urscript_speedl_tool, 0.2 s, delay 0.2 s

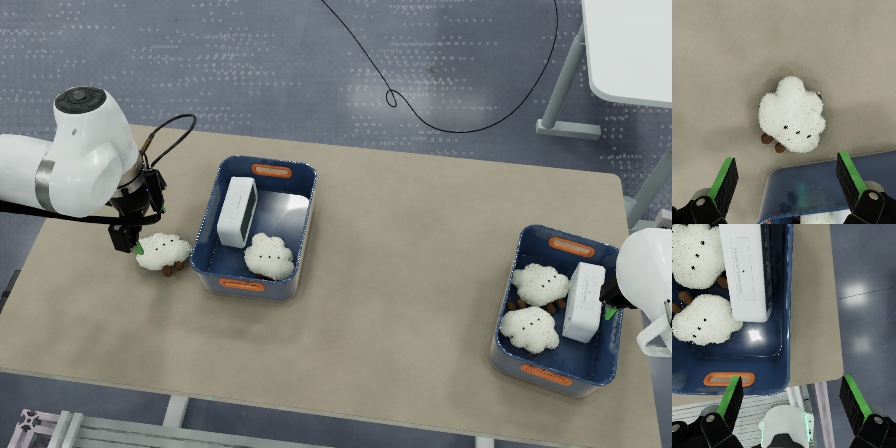R 475 891 409, 0 100 0, 94 0 -35, 89. L -344 954 621, 0 100 0, 28 0 96, 89. Camera 1064, 0 83 56, 100 0 0

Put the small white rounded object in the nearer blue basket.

speedl(in_tool([0.000, 0.000, 0.000, 0.00, 0.00, 0.00]), a=5) # right
rq_move(0) # right
speedl(in_tool([0.000, -0.008, 0.196, 0.01, 0.01, -0.17]), a=5) # left
rq_move(0) # left
